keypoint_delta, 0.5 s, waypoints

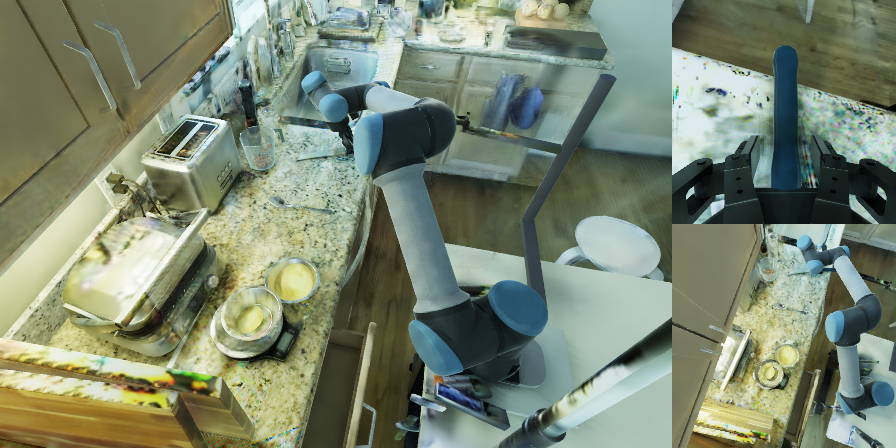R 65 846 1106, 47 88 4, 8 0 -100, 43. Camera 873, 0 75 66, 100 0 0

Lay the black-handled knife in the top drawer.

R498491497503501457497501543
